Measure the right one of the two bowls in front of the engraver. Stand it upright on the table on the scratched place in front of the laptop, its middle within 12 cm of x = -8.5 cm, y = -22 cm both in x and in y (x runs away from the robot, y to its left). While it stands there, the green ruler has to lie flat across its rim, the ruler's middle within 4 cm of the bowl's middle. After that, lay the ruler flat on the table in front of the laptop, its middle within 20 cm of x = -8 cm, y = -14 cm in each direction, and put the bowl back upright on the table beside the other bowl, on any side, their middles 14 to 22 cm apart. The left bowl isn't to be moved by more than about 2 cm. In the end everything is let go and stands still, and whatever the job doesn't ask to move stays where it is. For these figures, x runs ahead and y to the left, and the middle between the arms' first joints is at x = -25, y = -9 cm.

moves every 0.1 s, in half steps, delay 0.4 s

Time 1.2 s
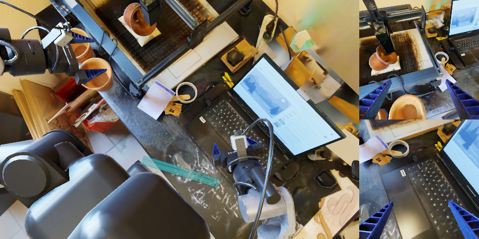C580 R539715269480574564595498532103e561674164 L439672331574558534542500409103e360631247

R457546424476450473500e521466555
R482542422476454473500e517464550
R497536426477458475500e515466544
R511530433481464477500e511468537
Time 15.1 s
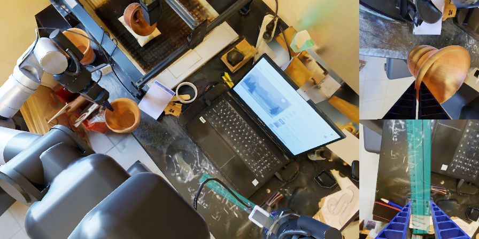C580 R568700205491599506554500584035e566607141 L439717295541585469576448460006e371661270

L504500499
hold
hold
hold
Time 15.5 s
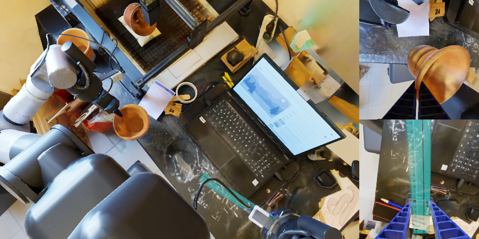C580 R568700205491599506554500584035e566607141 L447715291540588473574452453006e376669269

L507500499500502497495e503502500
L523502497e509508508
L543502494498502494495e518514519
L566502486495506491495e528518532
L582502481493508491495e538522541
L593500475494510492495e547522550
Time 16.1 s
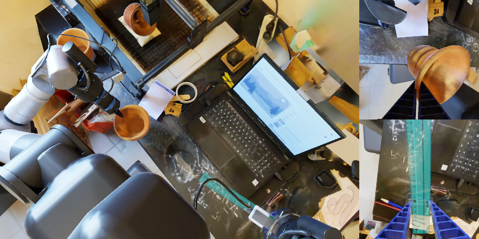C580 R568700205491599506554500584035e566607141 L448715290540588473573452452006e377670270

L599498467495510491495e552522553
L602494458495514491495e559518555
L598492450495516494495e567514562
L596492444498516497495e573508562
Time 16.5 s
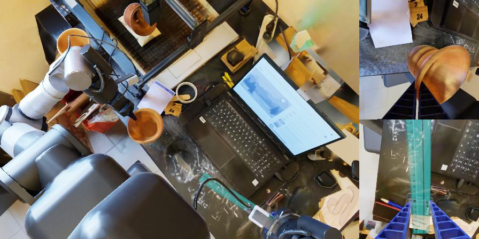C580 R568700205491599506554500584035e566607141 L462715287544584468569446451006e383674276

L586494442499516498495e576500560
L577496439500518500495e576492557
L562500440502518503495e575486556
L552502443505516503495e573480550
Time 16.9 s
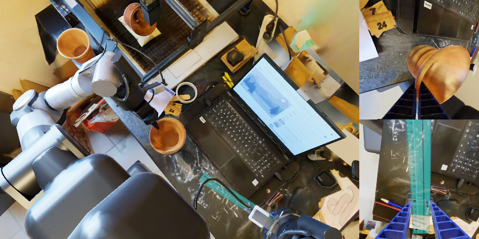C580 R568700205491599506554500584035e566607141 L483714278544581461562441448006e396677288

L540506450508514504495e568476543
L529510456509512505495e561474538
L521512465509510505495e555474533
L514512473509508505495e547474527
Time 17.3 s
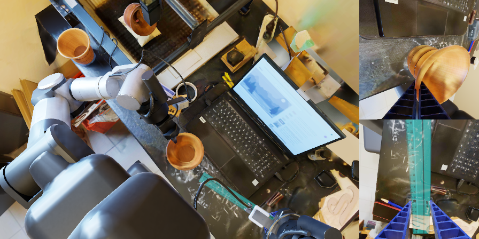C580 R568700205491599506554500584035e566607141 L498714265539581457556442441006e411676299

L509510483508506504495e536478520
L505508491507506502495e526482513
L505506496e515488509
L504502499e505494503
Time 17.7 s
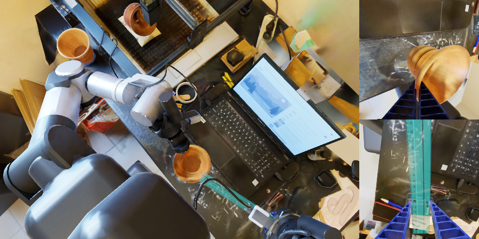C580 R568700205491599506554500584035e566607141 L503716257533585458553447434006e422672306

hold
hold
hold
hold
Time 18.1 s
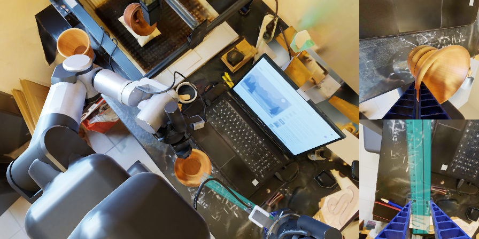C580 R568700205491599506554500584035e566607141 L504718254529588461552452430006e427668309

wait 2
L501512502
L500524500
L496522498
L498514497
L500510497
L499510496
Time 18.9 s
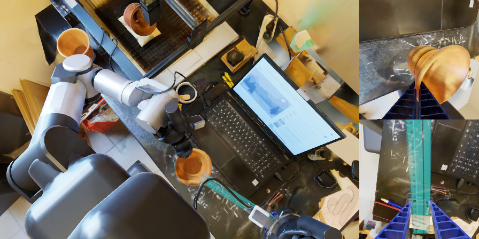C580 R568700205491599506554500584035e566607141 L505718255530588462552452429006e427668309

L499508496
L500504497498500501530
L500500497498500501530
L499500498500500500522
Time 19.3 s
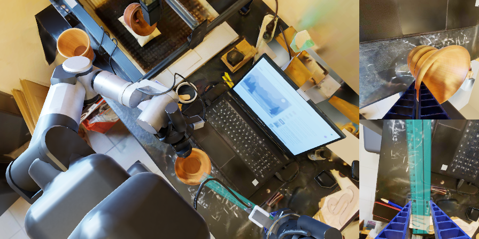C580 R568700205491599506554500584035e566607141 L504722255529588462552452430006e426669308

L499502498500500500505
hold
hold
hold
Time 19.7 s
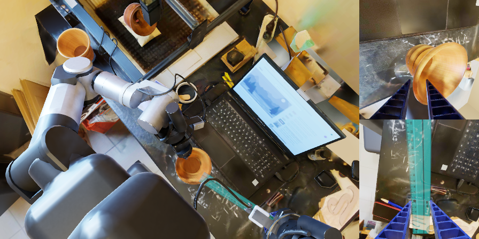C580 R568700205491599506554500584035e566607141 L504723255529587461552452430032e426670308

L492490503501500502505
L491480507501500502505
L492474512
L493474513
L493474513
L493482511
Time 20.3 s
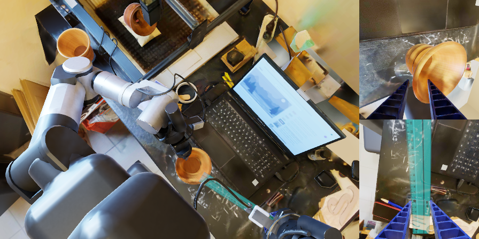C580 R568700205491599506554500584035e566607141 L504722255529588461553452430038e426669308

L490482510500500500505
L487480513500500500505
L487478516
L484478515
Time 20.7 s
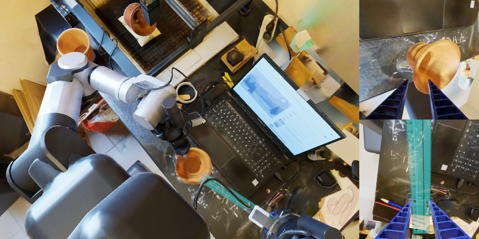C580 R568700205491599506554500584035e566607141 L502716257529588461553452430039e425666310

L485480517
L487480516
L486478514
L487478516
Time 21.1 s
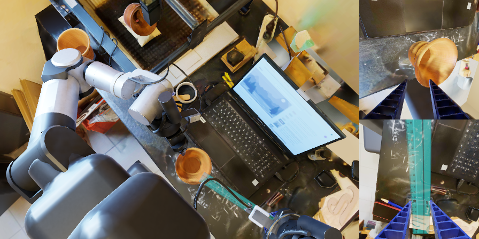C580 R568700205491599506554500584035e566607141 L500712259529587461553451430043e423663312

L485480517
L484482518
L482482516
L484482515
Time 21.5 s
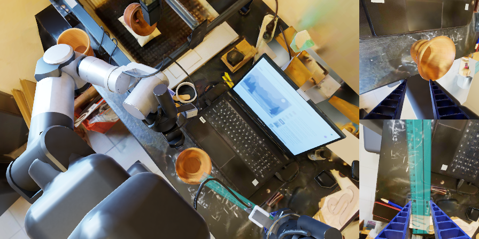C580 R568700205491599506554500584035e566607141 L498708262529587461553451430043e420660313

L485482517
L487486513
L492494506
L496500501
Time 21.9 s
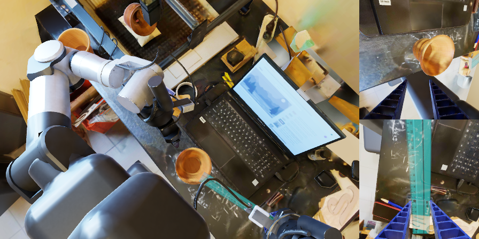C580 R568700205491599506554500584035e566607141 L495704265529587461553451430043e417656314

hold
hold
hold
hold
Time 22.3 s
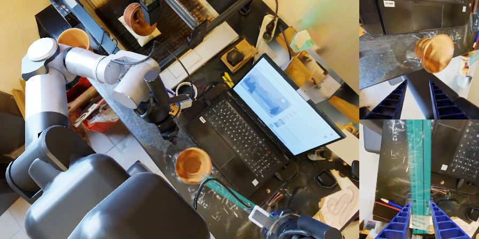C580 R568700205491599506554500584035e566607141 L494701267530587461553451430043e414654315

R495504504e502502503
R481512515e515516516
R462522530497500505490e530534535
R444528542495498507490e542550556
R434530552495498504490e546560574
R422530559496496501490e542568589
R417526563e536570599
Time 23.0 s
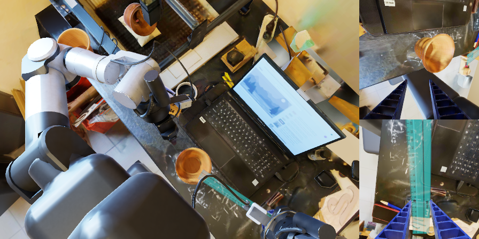C580 R565701207491599505555501583035e568610144 L493701267529588462553452430043e414654315

R413522561e524568604
R416516559502498499490e511562604
R421510552505498496490e500552600
R431504542505498496490e493542585
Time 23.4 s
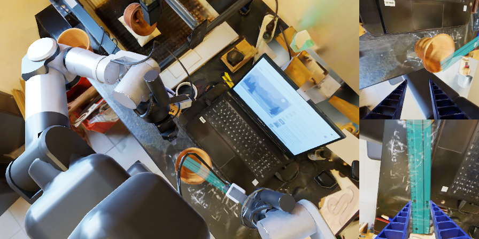C580 R551708219489599502555504583035e577622160 L493701267529588462553452430043e414654315

R445500531505498496490e491532566
R468500521e493518539
R487500506e497506512
hold
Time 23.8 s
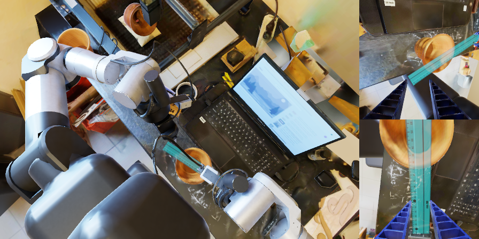C580 R535711231490599504556502583036e579634180 L493701267529588462553452430043e414654315

hold
hold
hold
R500518500
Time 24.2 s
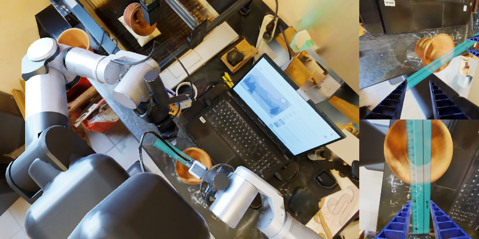C580 R529711234492599506555500583036e578638188 L493701267529588462553452430043e414654315

R500532500
R498526497
R499514498
R500510500
R499510498
R497508500
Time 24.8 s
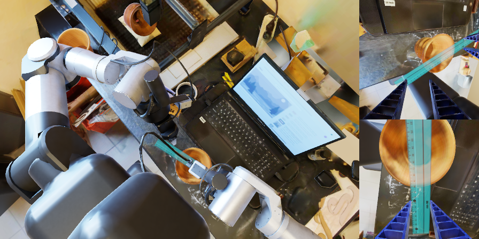C580 R529714234492600506555499584036e578640188 L493701267529588462553452430043e414654315

R497504500501500502519
R498502501501500502519
R500500500498500501515
hold
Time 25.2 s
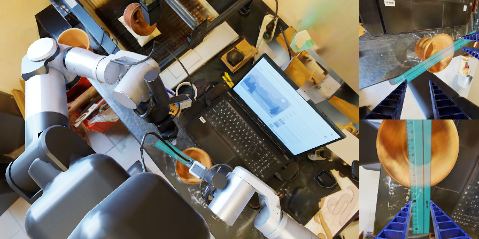C580 R529716234492600506555499584036e577641187 L493701267529588462553452430043e414654315

hold
hold
hold
R501476502
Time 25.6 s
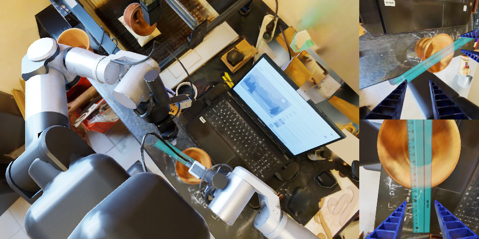C580 R529717234491599506555500584053e577641187 L493701267529588462553452430043e414654315

R500454500
R502466503
R502490503e503482500
Re502488499
hold
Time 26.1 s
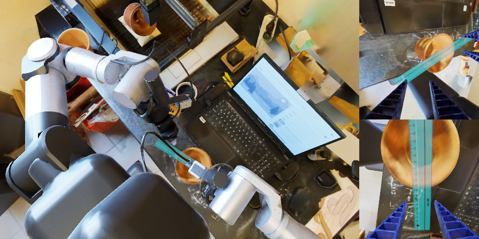C580 R529713234491599505555501584053e578640188 L493701267529588462553452430043e414654315

hold
hold
hold
hold
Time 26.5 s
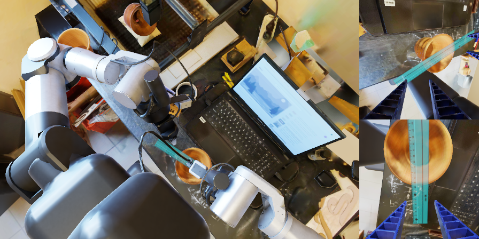C580 R529711235491599506555500584053e578637188 L493701267529588462553452430043e414654315

R500506500
R500514500
R500524500
R499528498
R499526498
R497520500
R497512500500500500460
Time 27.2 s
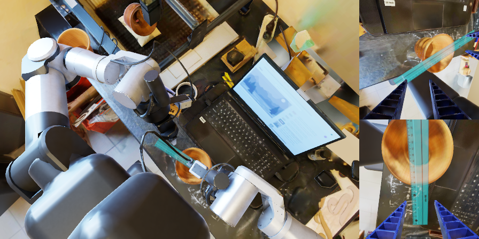C580 R529712235492599506555500583053e578638188 L493701267529588462553452430043e414654315

R497504500500500500460
R497502500500500500460
R497500500500500500465
R497500500500500500465
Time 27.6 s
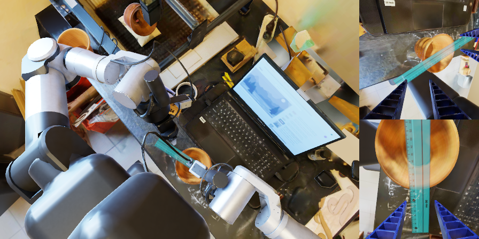C580 R529717234492599506555500583046e578640187 L493701267529588462553452430043e414654315

R497500500500500500465
R500478500
R500454500
R502466506
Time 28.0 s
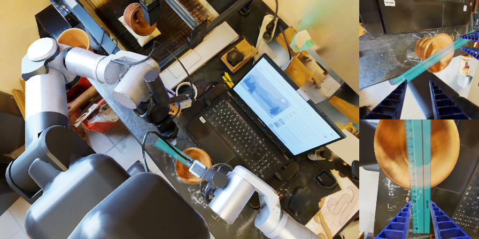C580 R529717234492599506556500583035e578640188 L493701267529588462553452430043e414654315

R501488504
hold
hold
R503500498e501500492
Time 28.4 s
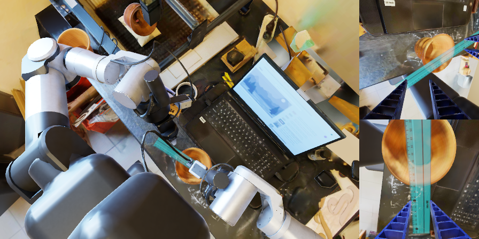C580 R529712234491599505556501583035e578638188 L493701267529588462553452430043e414654315

R511500491501496502490e504496476
R521502481501494504490e507492454
R529504472502492506490e507486435
R537504463502490506490e505480422
R542504454501490504490e498474414
